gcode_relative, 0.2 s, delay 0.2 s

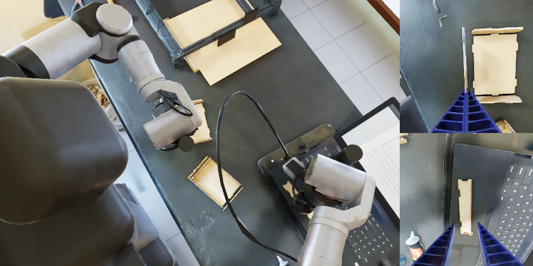R 456 -310 88, 1 1 -100, 100 3 1, 40. L 280 77 55, 12 26 -96, 92 -40 0, 3. Camera 159 -212 1043, 17 24 -96, 81 -59 0

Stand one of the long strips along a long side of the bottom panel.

T1 G91 G1 X0.0 Y0.0 Z0.0 A0.0 B0.0 C-0.1 S40.2
T2 G91 G1 X0.2 Y-0.1 Z-0.3 A0.0 B0.1 C0.0 S0.0
